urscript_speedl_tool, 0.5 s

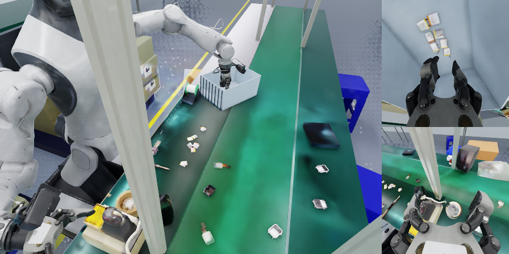R -228 513 190, 96 27 2, 1 2 -100, 121. L 216 722 1153, 14 99 5, 24 1 -97, 30. Camera 803, 0 67 74, 100 0 0

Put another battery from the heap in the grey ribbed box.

speedl(in_tool([0.000, 0.000, 0.000, 0.00, 0.00, 0.00]), a=5) # right
rq_move(0) # right
speedl(in_tool([-0.034, 0.060, -0.191, -0.06, -0.16, 0.68]), a=5) # left
rq_move(189) # left
